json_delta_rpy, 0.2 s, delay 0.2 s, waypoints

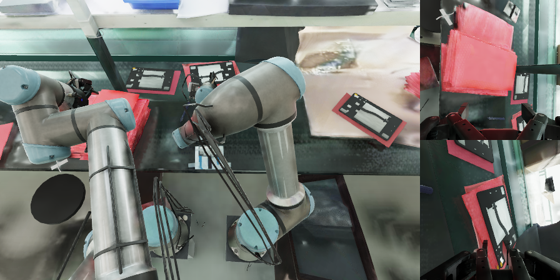R 677 11 95, 79 -5 -61, 60 -17 78, 29. L 331 375 341, 50 2 -87, 87 4 50, 88. Camera -117 -23 930, 50 3 -87, 4 -100 -1

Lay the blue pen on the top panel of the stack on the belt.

{"right": {"position": {"x": -62.6, "y": 69.0, "z": -4.4}, "rotation": {"roll": 23.4, "pitch": 9.2, "yaw": -29.3}, "grip": 0.34}, "left": {"position": {"x": -0.1, "y": -0.2, "z": 0.5}, "rotation": {"roll": 0.1, "pitch": -0.6, "yaw": 0.5}}}
